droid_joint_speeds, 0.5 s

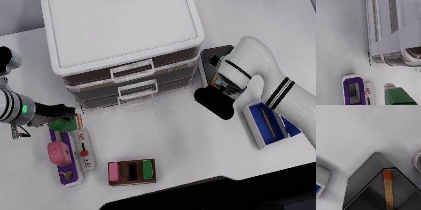R joints 49 107 -113 -59 24 76 -94, 461 -220 123, 34 -17 -92, 70 70 13, 57. L joints -47 -85 98 74 -66 -94 -27, 386 210 226, 7 -24 -97, 1 -97 24, 33. Camera 159 27 978, 27 -6 -96, -21 -98 0

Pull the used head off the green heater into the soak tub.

[0.00, 0.00, 0.00, 0.00, 0.00, 0.00, 0.00, 0.08, 0.47, 0.37, 0.13, 0.62, -0.94, 0.46, -0.04, 1.00]
